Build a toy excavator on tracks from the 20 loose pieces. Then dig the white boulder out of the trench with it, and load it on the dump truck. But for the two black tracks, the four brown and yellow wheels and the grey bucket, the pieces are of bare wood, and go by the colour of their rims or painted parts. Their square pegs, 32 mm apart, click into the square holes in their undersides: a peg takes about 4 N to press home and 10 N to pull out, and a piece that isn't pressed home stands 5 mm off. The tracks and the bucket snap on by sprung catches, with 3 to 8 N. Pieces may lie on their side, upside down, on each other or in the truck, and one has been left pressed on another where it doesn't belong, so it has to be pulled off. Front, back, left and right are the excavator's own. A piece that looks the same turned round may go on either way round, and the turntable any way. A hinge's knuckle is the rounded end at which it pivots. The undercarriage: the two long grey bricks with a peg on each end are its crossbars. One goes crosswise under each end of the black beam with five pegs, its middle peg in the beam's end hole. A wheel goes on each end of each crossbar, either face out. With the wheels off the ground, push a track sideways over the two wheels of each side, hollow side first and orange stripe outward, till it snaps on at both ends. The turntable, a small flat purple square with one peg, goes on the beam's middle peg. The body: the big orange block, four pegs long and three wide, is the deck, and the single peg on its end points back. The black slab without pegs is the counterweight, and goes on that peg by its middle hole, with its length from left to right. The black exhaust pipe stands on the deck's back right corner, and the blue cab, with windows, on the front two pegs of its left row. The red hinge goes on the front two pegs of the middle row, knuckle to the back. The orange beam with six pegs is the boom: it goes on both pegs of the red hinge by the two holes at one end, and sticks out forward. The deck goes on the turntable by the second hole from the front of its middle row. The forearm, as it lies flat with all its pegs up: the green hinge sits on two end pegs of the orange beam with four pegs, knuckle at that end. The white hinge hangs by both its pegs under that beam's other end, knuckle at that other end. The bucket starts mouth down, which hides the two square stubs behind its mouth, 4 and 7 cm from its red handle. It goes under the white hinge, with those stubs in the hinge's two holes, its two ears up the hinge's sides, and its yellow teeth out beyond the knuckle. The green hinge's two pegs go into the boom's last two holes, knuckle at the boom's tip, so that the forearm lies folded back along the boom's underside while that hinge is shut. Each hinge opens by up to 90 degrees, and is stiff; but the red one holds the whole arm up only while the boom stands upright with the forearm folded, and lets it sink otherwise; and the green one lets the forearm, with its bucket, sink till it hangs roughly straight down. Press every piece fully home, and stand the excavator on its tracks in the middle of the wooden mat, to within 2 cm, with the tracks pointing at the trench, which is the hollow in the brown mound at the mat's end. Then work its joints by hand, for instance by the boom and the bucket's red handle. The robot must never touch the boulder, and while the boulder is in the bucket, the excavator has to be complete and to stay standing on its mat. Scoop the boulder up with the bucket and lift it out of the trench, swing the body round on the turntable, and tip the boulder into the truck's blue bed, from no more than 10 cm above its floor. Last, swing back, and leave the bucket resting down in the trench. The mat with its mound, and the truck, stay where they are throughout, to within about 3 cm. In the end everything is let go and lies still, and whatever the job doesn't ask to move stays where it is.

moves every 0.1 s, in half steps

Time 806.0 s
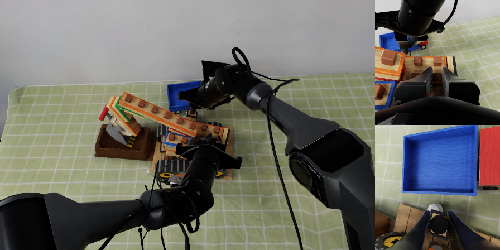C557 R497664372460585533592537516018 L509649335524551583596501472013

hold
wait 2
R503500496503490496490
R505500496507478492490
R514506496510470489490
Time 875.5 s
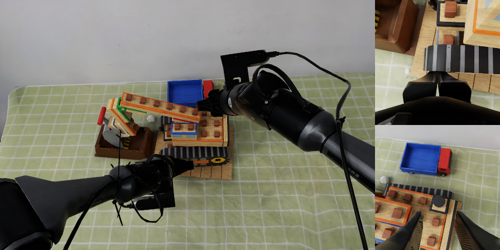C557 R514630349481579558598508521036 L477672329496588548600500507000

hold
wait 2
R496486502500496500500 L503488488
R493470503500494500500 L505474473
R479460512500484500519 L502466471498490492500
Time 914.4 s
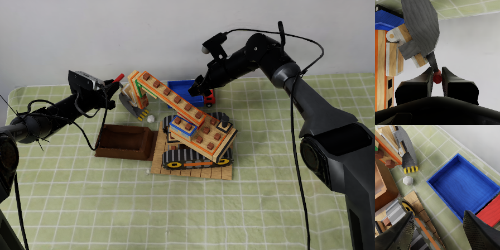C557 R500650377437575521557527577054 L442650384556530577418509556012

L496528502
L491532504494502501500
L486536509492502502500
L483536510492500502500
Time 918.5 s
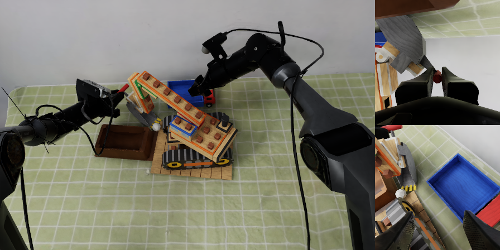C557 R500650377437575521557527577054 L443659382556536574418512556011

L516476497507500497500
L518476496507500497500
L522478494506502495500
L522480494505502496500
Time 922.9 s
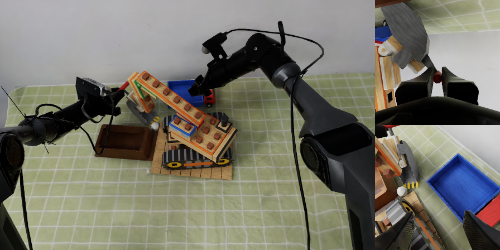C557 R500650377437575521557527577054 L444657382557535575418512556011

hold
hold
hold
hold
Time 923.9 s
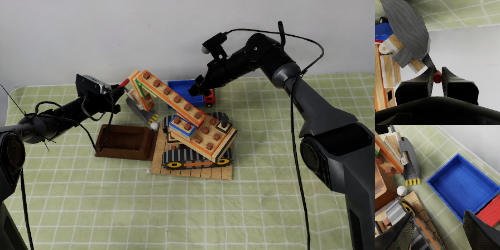C557 R500650377437575521557527577054 L444655384557533575419509558011

L495522522503508505500
L495526522501508506500
L494530520501508506500
L493532519501506506500
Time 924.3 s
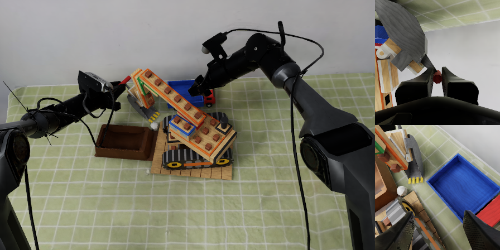C557 R500650377437575521557527577054 L444657388560532573422505562011

L492532517500506504500
L494534516501506506500
L496536515500506509500
L498538514500506509500
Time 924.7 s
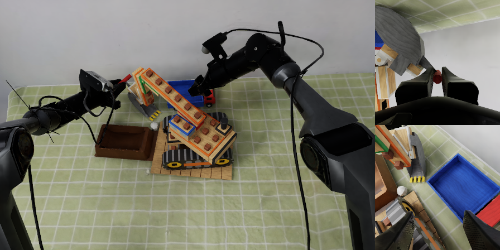C557 R500650377437575521557527577054 L444658391561531573423501564011

L499538512500506509500
L499536507499506507500
L503536505500506509500
L504538505500506509500
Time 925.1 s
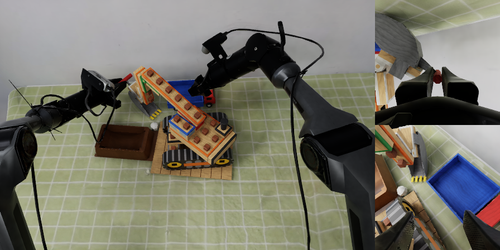C557 R500650377437575521557527577054 L444660393562531572425497566011

L503536501499504507500
L506536499499504507500
L508538498497504508500
L508536498496504506500
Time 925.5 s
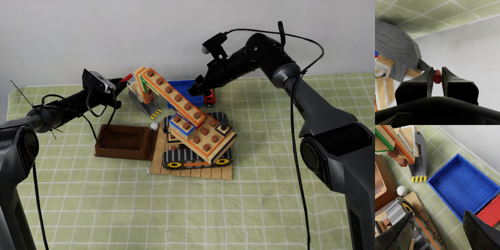C557 R500650377437575521557527577054 L443661394562531572426494567011

L505534496495502503500
L505532496495502503500
L506532495495502503500
L506530495495502503500
L506530495495502503500
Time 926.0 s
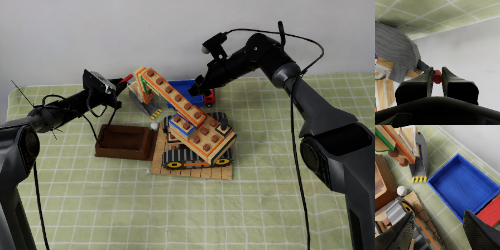C557 R500650377437575521557527577054 L443662395562531572426493567011

L506526493495502503500
L506524493495502503500
L506520493
L506518493
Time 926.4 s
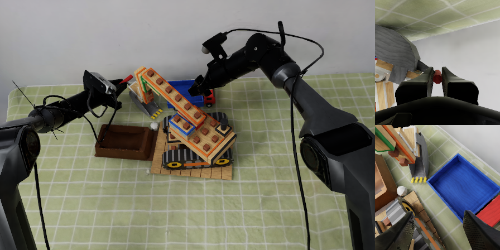C557 R500650377437575521557527577054 L443663395562531572426494567011

L504516494
L504514494
L505512496
L505510496
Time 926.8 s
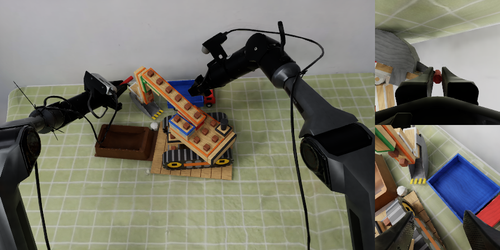C557 R500650377437575521557527577054 L443664395562532572426494567011

L505504496
L504496498
L503492501
L501490502
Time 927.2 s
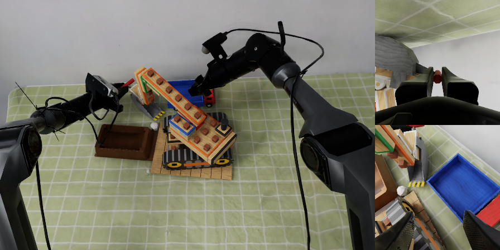C557 R500650377437575521557527577054 L444666394562534571426494567011

L501490502
L501490502
L501490502
L499490503
L499490503
L499492503
L499492503
L502492499
L504494498
L508494494
L511494490
L515496489
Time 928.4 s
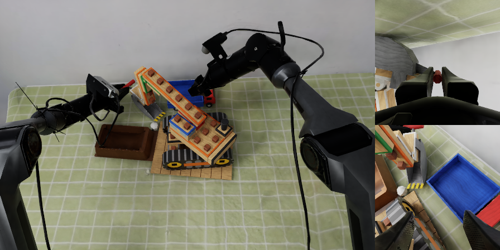C557 R500650377437575521557527577054 L445666392562535570426495567011

L516496488
L512492492
L508490494
L505488497
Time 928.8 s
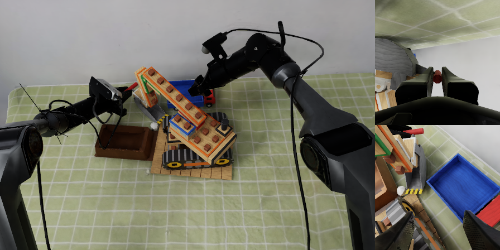C557 R500650377437575521557527577054 L447667391562535570426496567011

L503488501
L501488502
L499488503
L499488503
L499488503
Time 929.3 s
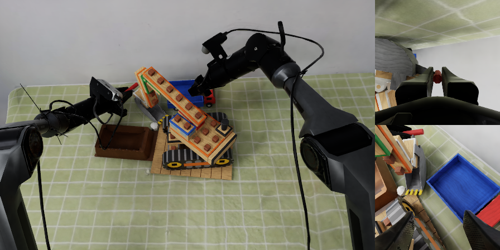C557 R500650377437575521557527577054 L447667390562535570426496568011

L499488503
L499490503
L499492503
L499494503
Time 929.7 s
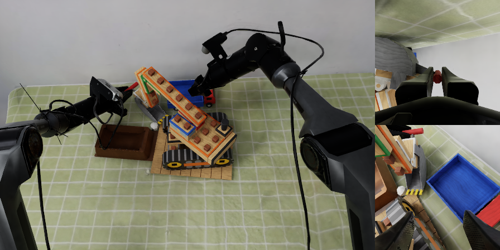C557 R500650377437575521557527577054 L447666390562535570427494568011

L499496503
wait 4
L498498501
L496498500
L494498496498498496500
L491498495496496495500
L489498494495496494500
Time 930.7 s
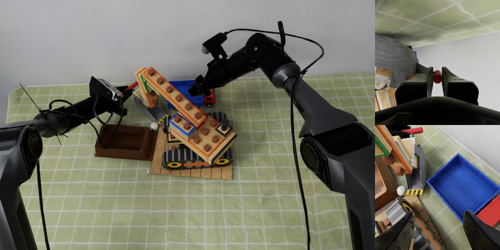C557 R500650377437575521557527577054 L447665390562534570426495567011

L486500493495496494500
L486502493492496493500
L481504493493494494500
L480504494493494494500
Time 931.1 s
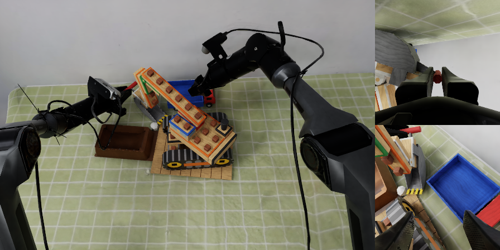C557 R500650377437575521557527577054 L447665389562534571425499566011

L480506494493494494500
L478506495493494494500
L477506493494494496500
L475508494495494498500
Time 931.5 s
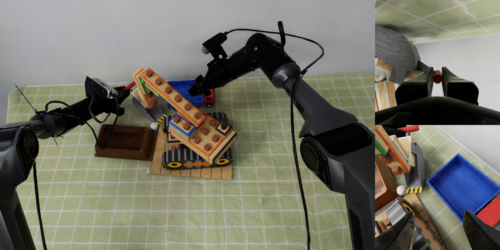C557 R500650377437575521557527577054 L445664389562533571424503565011

L475508494495494498500
L477510493495494498500
L477510493495494498500
L478510495495494498500
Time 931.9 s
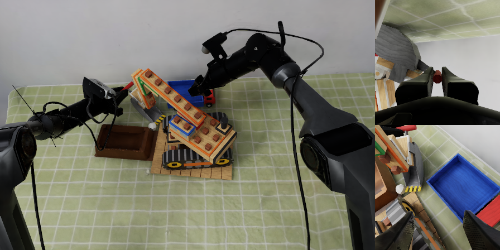C557 R500650377437575521557527577054 L444664388562533572423505564011

L479512497495494498500
L479512497496494500500
L479512499
L479512499
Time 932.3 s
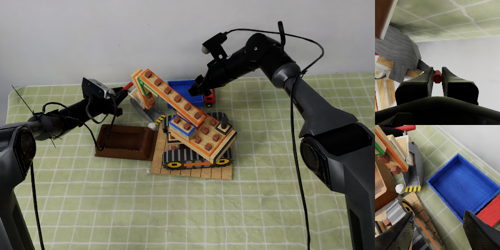C557 R500650377437575521557527577054 L444664388561533572423506563011

L479512499
L482510500
L488510499
L493508499
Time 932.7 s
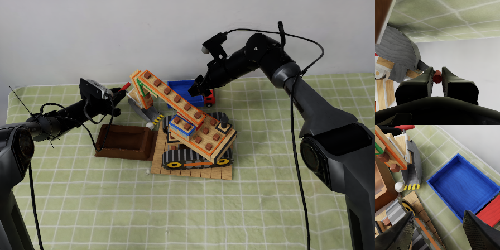C557 R500650377437575521557527577054 L442664388560533573422506562011

L496508500
L497506499
L500506500
L500504500
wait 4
L501500502
L504496503501502502500
L505490502
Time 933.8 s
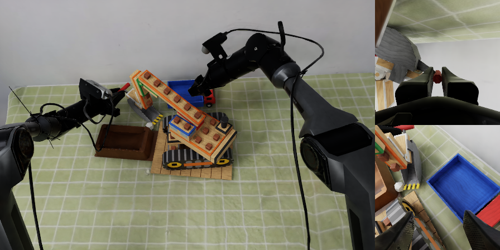C557 R500650377437575521557527577054 L442665388560534573421506562011

L508486503503504501500
L512480501
L513476500
L516472497
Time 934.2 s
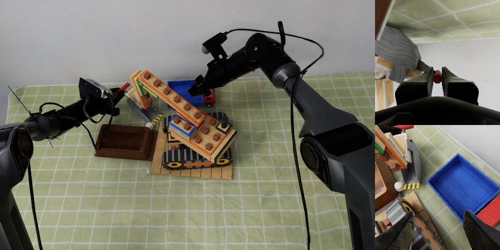C557 R500650377437575521557527577054 L442664388559534573421506561011

L520468495
L521468493
L523468492
L526468490504506498500
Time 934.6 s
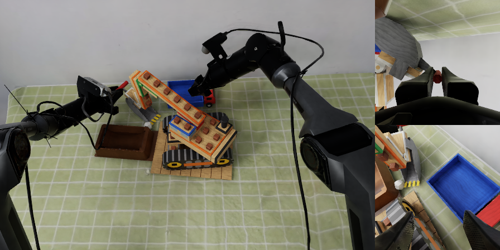C557 R500650377437575521557527577054 L441661387558535574420505560011

L528468489504506498500
L531470490504506498500
L533470489504506498500
L533474489503508496500
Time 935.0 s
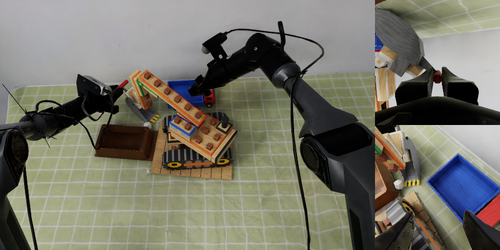C557 R500650377437575521557527577054 L442659386557536574420505560011

L531476490503508496500
L528478494503506496500
L526480494504506498500
L524484495504506498500
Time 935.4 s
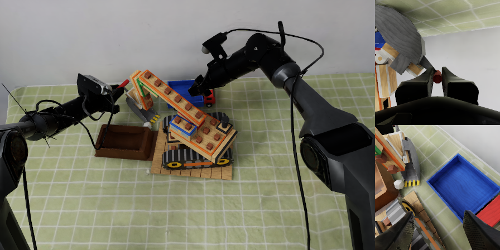C557 R500650377437575521557527577054 L443658386558536574420505560011

L522484496504506498500
L522484496504506498500
L522486499504506498500
L519488498503506496500
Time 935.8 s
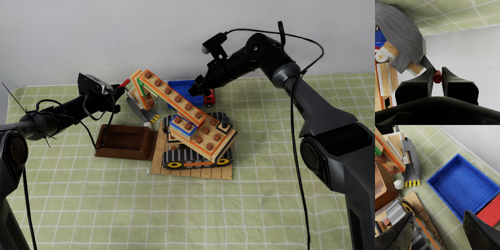C557 R500650377437575521557527577054 L444657385558535573420505560011

L515490500503506496500
L513492499503504496500
L511492499
L509494500
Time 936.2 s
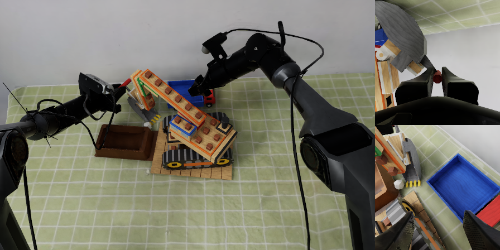C557 R500650377437575521557527577054 L445657385559535573421505561011

L506496499
hold
hold
hold
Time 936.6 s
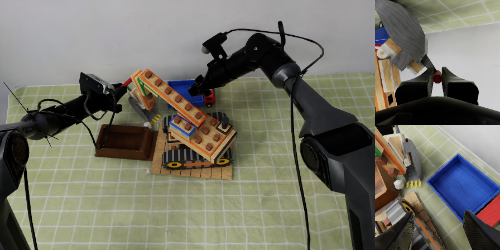C557 R500650377437575521557527577054 L446656385560534573422506562011

hold
L496500500
L496500500
L493498499499498498500
L488498499498496496500
L487498495496494495500
L483498492496494495500
L480500490496492495500
L479502488496492495500
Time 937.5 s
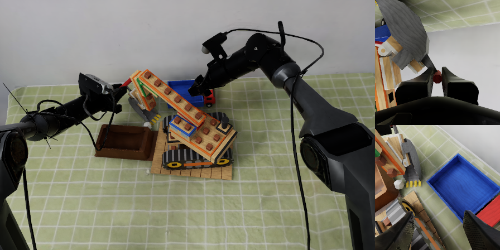C557 R500650377437575521557527577054 L446656384560533573421508561011

L480502490496492495500
L480502490494492496500
L481504491495492498500
L481504493495492498500
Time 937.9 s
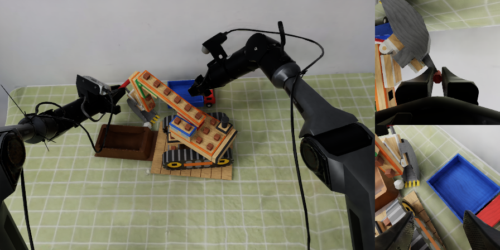C557 R500650377437575521557527577054 L445655383559533574420511559011

L482504495497494499500
L483506497
L484504499
L484504499
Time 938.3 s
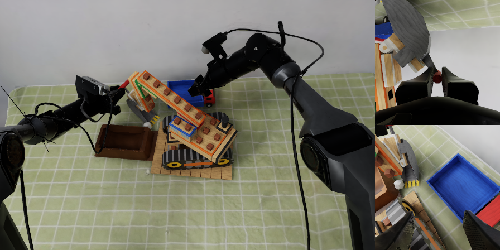C557 R500650377437575521557527577054 L445655382559532574420512559011

L484504499
L487504500
L489504501
L489504501
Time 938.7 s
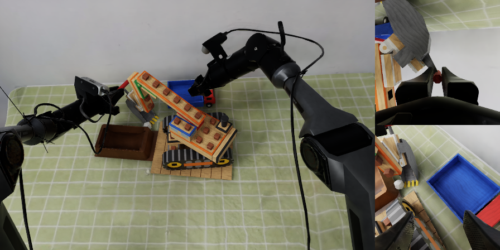C557 R500650377437575521557527577054 L444656382558533574419512558011

L492502502
L495502503
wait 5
L498500501
L497500499
L496500497499498498500
L494500496
L492500493
